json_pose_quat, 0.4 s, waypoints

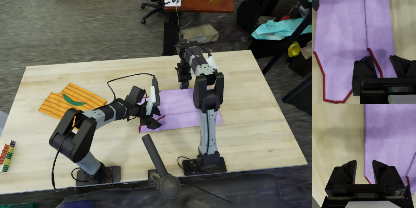R 447 -197 53, 1 0 -100, -100 -2 -1, 41. L 246 -60 47, 0 -69 -72, -100 0 1, 46. Camera -112 -20 851, 48 -3 -87, -8 -100 -1
{"right": {"position": [0.447, -0.197, 0.053], "rotation": [0.006, -0.714, 0.700, -0.003], "gripper": 0.041}, "left": {"position": [0.246, -0.060, 0.047], "rotation": [0.266, 0.658, -0.654, 0.263], "gripper": 0.046}}

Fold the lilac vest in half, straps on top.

{"right": {"position": [0.444, -0.194, 0.043], "rotation": [-0.001, -0.708, 0.706, 0.004], "gripper": 0.040}}
